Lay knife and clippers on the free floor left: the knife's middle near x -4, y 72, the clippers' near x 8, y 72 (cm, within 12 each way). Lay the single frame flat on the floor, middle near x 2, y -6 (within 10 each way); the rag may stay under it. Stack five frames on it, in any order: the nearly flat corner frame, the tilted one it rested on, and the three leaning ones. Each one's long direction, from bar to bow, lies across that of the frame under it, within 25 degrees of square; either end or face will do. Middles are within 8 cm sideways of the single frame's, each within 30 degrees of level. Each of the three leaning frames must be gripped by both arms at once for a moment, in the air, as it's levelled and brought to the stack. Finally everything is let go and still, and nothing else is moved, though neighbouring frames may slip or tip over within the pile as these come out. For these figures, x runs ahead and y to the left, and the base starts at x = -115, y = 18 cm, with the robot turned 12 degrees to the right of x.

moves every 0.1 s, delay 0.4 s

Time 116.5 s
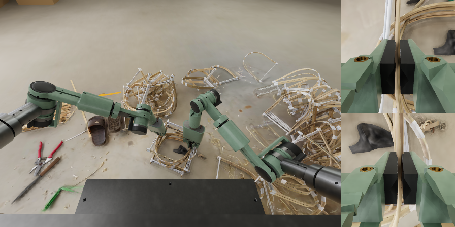C549 R530692360504600507587500452004e581624302 L489690379513594531593499464004e408579340 E500548

R500489500500500500540 L500490500500500500540
R500481500500500500532 L499483500500499500532
R501473500500500500521e505493514 L499477501500499500521
R509463502500500500508e511491518 L494467500500500500508
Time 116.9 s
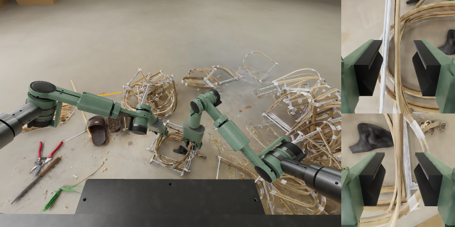C549 R530691359504600507588500452043e581624302 L489690379513594531593499463043e408578340 E500548

R518456505 L487459499
R533464508 L474461497
R546473510 L463466494
R546482510 L462477496
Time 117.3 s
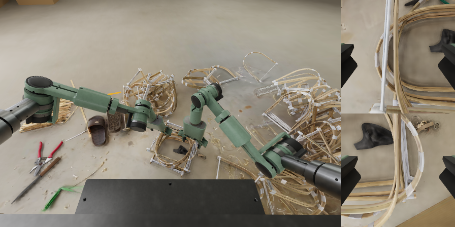C549 R531682359504600507588500452073e583622305 L488682378513594530593500463074e405575342 E500548

R540489509 L465487496
R529493506 L474492496
R519496504 L483495498
R509498502 L492498499
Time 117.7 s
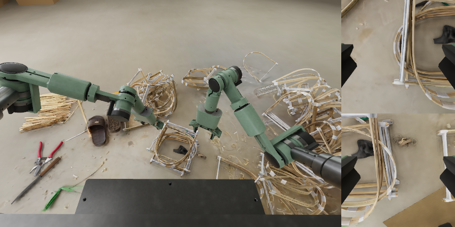C549 R546667363504600507588500453073e591620311 L477667376513594530593499462074e392566344 E500548

R503500500 L498499500
hold
hold
hold
